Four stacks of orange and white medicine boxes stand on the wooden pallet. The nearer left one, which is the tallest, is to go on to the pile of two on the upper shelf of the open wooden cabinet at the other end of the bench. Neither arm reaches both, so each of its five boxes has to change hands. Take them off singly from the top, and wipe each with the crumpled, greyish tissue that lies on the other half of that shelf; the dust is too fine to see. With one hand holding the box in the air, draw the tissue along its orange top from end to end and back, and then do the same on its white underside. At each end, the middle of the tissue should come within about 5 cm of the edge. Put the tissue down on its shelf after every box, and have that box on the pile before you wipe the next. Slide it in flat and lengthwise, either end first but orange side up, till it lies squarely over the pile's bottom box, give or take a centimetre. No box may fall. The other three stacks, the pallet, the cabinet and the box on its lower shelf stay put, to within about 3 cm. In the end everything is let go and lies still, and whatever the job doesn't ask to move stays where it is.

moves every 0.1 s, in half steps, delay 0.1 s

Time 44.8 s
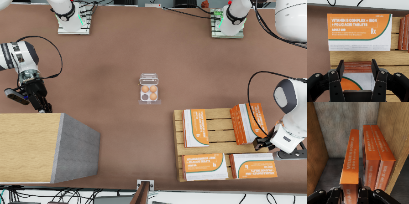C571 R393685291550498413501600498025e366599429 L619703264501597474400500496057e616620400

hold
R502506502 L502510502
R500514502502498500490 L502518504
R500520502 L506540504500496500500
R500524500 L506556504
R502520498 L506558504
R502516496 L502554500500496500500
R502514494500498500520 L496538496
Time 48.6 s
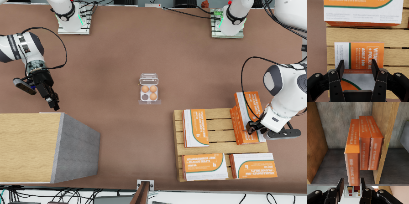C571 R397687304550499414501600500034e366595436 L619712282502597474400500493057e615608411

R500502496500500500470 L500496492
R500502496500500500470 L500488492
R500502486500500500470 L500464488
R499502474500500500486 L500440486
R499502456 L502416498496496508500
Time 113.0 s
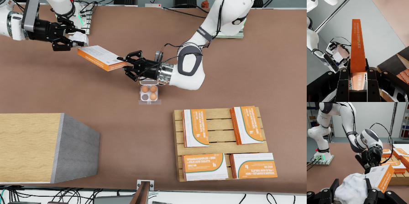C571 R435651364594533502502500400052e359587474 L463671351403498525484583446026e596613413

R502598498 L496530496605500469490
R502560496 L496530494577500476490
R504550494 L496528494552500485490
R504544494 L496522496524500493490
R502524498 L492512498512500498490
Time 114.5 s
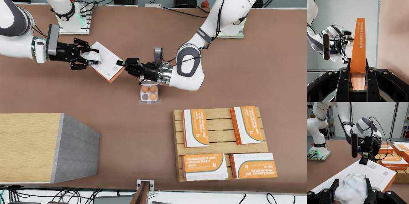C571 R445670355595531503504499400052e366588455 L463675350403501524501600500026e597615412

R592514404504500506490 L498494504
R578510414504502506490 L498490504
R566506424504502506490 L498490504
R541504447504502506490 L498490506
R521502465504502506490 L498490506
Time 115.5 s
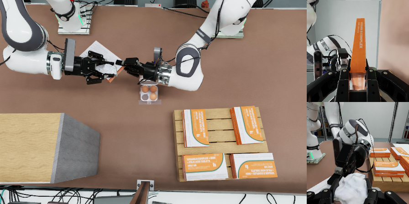C571 R460668341595531505505499400052e373592444 L461674352403500526500600501025e596615411

R371506611502502506490 L512502490
R363512626502498506490 L515504480
R367514635502496506490 L517506478
R389518625502496504490 L515506480
R413520610502496504490 L512506488
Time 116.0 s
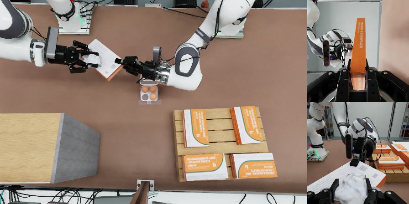C571 R440669354595532502502500400052e365588456 L462674351403499526500600500026e596615412

R442494586502496504490 L506504496
R464468565502494506490
R475466551502494506490 L500502504
R481470541502494504490 L498508506
R483478536504496504490 L498516506
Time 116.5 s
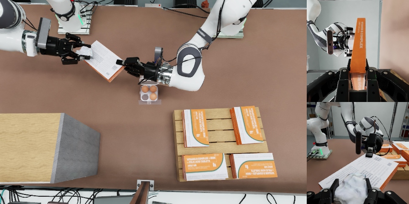C571 R435668361595532502502498400052e362587464 L463672350403499525499600499026e597615412

R483484534506496504490 L498520506
R483484534506496504490 L498520506
R485480532506496504490 L498518506
R487478526 L496514504
R490476518 L496512504
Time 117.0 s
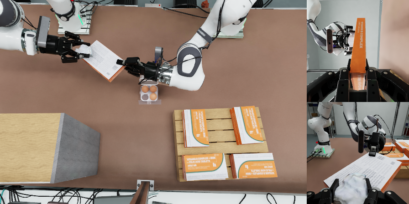C571 R434668363594534504504501400052e361587465 L463673350403499524499600500026e597614412

R496482510 L496512502
R502490504 L498512502
R504498498 L498510500
R504504496 L498508500
R502504494 L496506498
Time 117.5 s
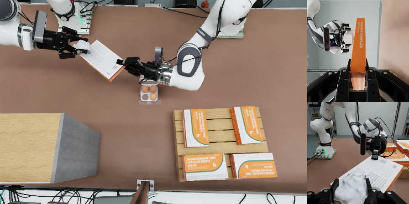C571 R433665366594534504504501400052e360587469 L463674351403499525499600501026e597614412

R500504492 L496506498
R500504492 L496506498
R500504492 L498504498
R502504492
R502504492
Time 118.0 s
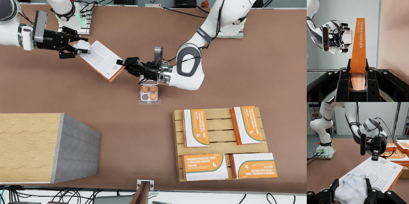C571 R433665366594534504504501400052e360587469 L463674351403500524500600500026e597614412

R502504494
R502502494
R502500494
R502498494
R502498496
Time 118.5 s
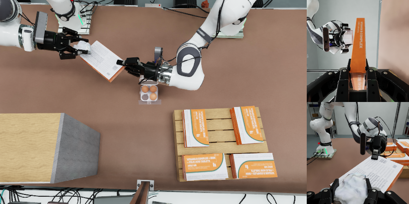C571 R433666365594534505504502400052e360587469 L463675351403500524500600500025e597615412

hold
hold
hold
hold
hold
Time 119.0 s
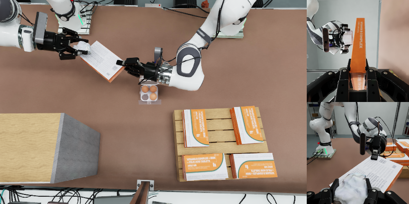C571 R433666365594534504504501400052e360587468 L463675351403500524500600499025e597615412

R494486496
R488472490
R455454467498510498490
R421442448500518500490
R382472427502538500490
R358506416504552500490
R346538412504562502490 L500500502480500507490
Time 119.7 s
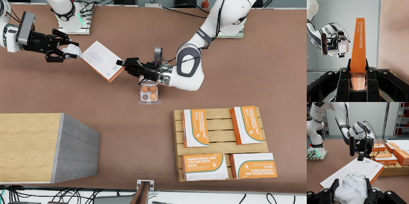C571 R422660355594534493493500400052e360587468 L463675351403500524500600499025e597615412

R350554412504566500490 L500500502460500511490
R356560412504568498490 L500500502424500520490
R358566410502568498490 L500500502399500527490
R356570406500568498490 L500498502383500531490
R351574404500568500490 L500498502377500533490
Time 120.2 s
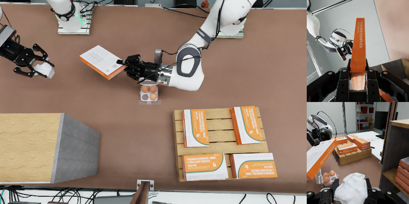C571 R393670336582535456452501412052e358587468 L463675351403501524491592461025e597615412

R349576402502568500490 L500498502375500533490
R347578402502568502490 L500496502375502533490
R347576398502566502490 L500496502375502533490
R345574394502566504490 L500494502375502533490
R353570386502564504490 L502496502373502535490
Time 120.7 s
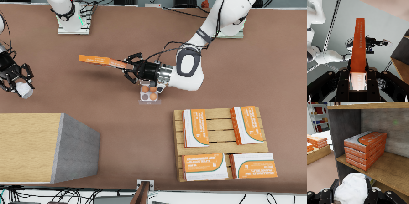C571 R366683318555535424419503442052e359588457 L462675351403501524478531408025e596615412

R361568380502560504490 L502496502373502535490
R399556369502546504490 L502496502373502533490
R430546362502536504490 L502496502373502533490
R462534357502526506490 L502496502373502533490
R482528354502520506490 L502494502373502533490
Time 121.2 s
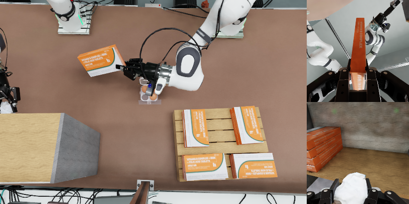C571 R346692296529536411404503471052e362595437 L462675350403501524479448417025e596615412

R494526358502516504490 L504494504373502533490
R496526362502516502490 L504494504373502533490
R493534394502514500490 L504492504391502529490
R492540422502512500490 L504492504409502526490
R489532456502508500490 L506490504440504518490
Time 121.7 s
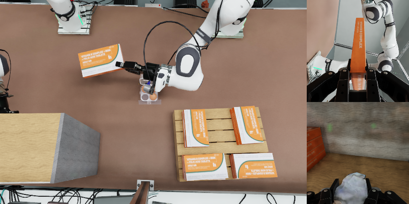C571 R346698271521536409403501478052e366606419 L462676350403501524496401486025e596615412

R487518478502508500490 L506490504466506511490
R488500492502506500490 L508488506484512504490
R488494500502506500490 L508488508492516502490
R488496502502506500526 L508486510494522502490
R490496502502506498526 L508486510498528500490
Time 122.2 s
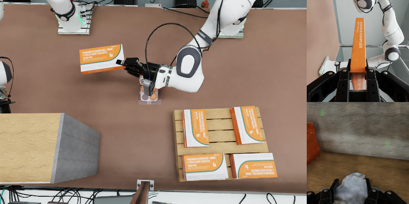C571 R346701268520536409402500478052e366610414 L463674351404501529499400500025e596616412

R490482510502506498532 L506486510500532500490
R492466518500504500527 L506486508502532500490
R493456558500498500518 L504488504502528500490
R494448596500494500505 L504490504502526500490
R500458644500488500500 L502492502502520500490
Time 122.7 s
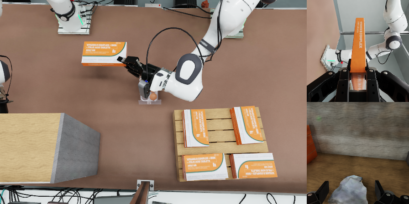C571 R343698270518537409402501481086e366608417 L464672354411503545498400503025e595620408

R507468678500482500500 L502492502504514500490
R529474695506472494500 L500494502504510500490
R549474703514466490500 L500494504502506500490
R581468676525458477500 L500494504
R606458645537456467500 L502494504
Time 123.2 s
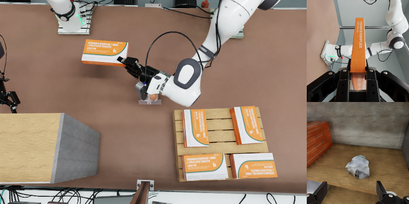C571 R344695298530543415405507470089e362595435 L464672354414503551498400502025e593625405

R621456619545454461495 L502494504
R623460605549456461495
R619468599551456461493
R611474599553456463500
R605474597555456463500
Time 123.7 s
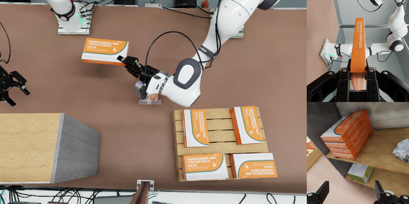C571 R364687313560553440420538454083e360590447 L465671354415503552498400502025e593625405

R600472593555456463500
R598470588557454465495
R594476584557454467495
R592484580559454466493
R590490578559454468500
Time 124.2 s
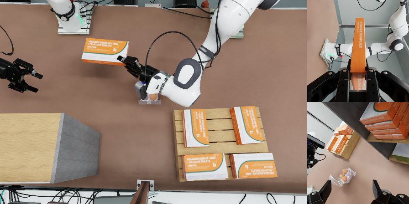C571 R387678330587546481451575455077e360592443 L465671354415503552498400502025e593625405

R590492578559452468500
R590490578559452468500
R590486578559450468500
R590482576559452466500
R584478570555454467494
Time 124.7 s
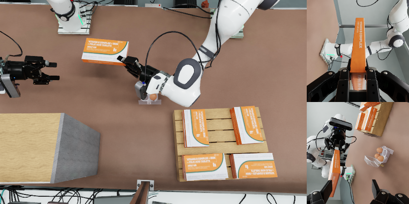C571 R404675343595527517478594473075e362598431 L465671354415503552498400502025e593625405

R578474564551458467495
R557476547541468473494
R539478533531478479500
R515482520520488487500
R500482512512494492500
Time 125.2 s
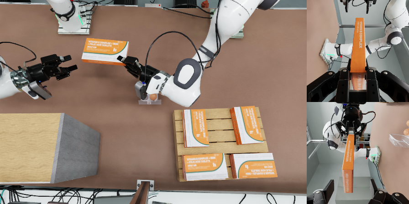C571 R419673353591504542497600497069e364605419 L465671354415503552498400502025e593625405

R494482508508496494500
R492480506506498494500
R494484506506498496500
R496486506506498496500
R498490506506498496500
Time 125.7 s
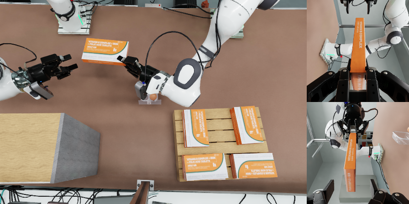C571 R418671353590502543498600499069e364606418 L465671354415503552498400502025e593625405

R500494504
hold
hold
hold
hold
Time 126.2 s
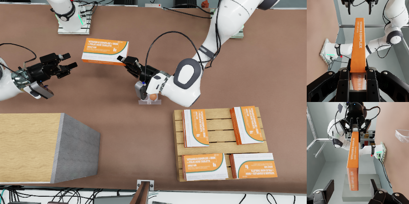C571 R418670354590500544500600501069e364606418 L465671354415503552498400502025e593625405

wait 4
R508498506
R516498512
R541498527498502502495
R563498540498504502495
R581500548498504504487
R589500556498504504492
R575498550496504506489
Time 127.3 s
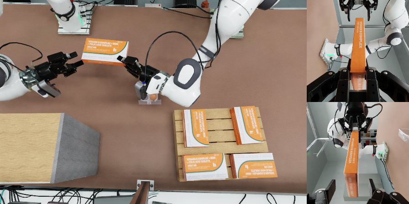C571 R426671357590498545501600502060e365605420 L465671354415503552498400502025e593625405

R557498543496506506500
R531498529496506504500
R513498520496508504500
R504500514496506504500
R504500512496506504500
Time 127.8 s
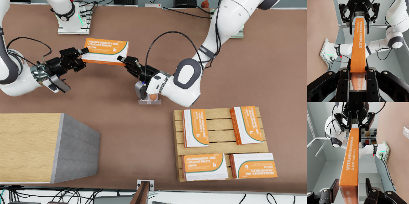C571 R434670362589499545501600502053e368602424 L465671354415503552498400502025e593625405

R502500510496506504460
R502500510496506504460
R502498510496504502460
R502498510498504502464
R502500508498502502475
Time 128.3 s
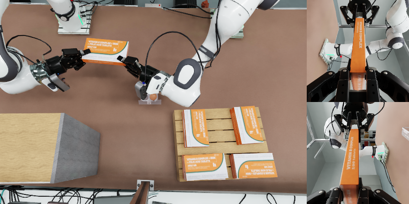C571 R434670362590500543499600501026e368601425 L465671354415502552498400501025e593625405

R502502506498500500476
R502502504498498500476 L500502496
L500502496
L500502496
L500502496
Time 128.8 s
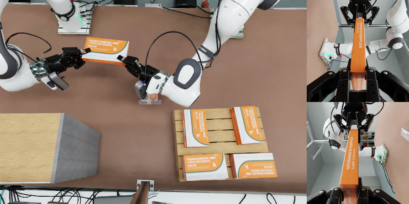C571 R434670363591501542499600501025e368600427 L465671355415502553498400501025e593625405

L500502496
L500502496500500500514
L500502496500500500512
L500502496500500500512
L500500496500500500507
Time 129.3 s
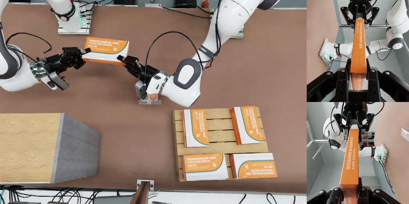C571 R435670363591501542499600500025e368600427 L465671354415502552498400501038e593625405

R496502496 L498500500
R490502494 L496500504
R490502492 L496502504
R490502494 L496502504
R492500494 L496502504
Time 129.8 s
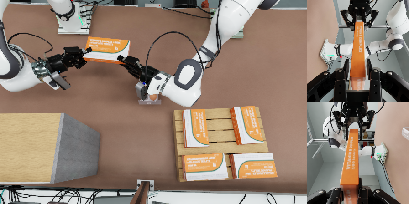C571 R436670364590501543499600500025e368600427 L465671354415502552498400501037e593625405

R494498496 L496502504
R496498498 L498502502
L512502494
L526500485
L565500462500500498513
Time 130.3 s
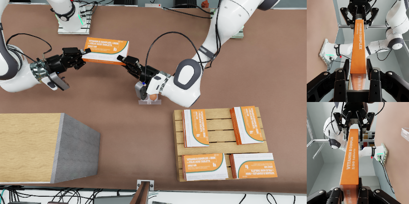C571 R435670363591501542499600500025e368600427 L465671354415502552498400501037e594625405

L601498441498500496513
R496498498502506500490 L642502422496498486519
R490494492502514500490 L666508416491494478507
R473492481502532500490 L676510417487490464506
R459490471500550498490 L678510425485486454500
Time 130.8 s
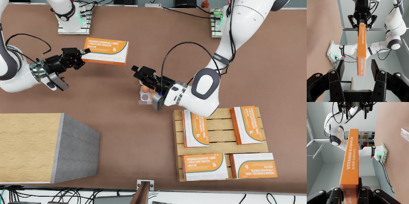C571 R433671362591501541499600500025e367599428 L486674337412509547492400505057e601623403

R445486463500570498490 L676508435483482446500
R435480466500582496490 L677510441483478444500
R431476470498588496490 L675514439481476442500
R429476476498588496490 L676518437483474442500
R429480478498588498490 L678520435483474442500
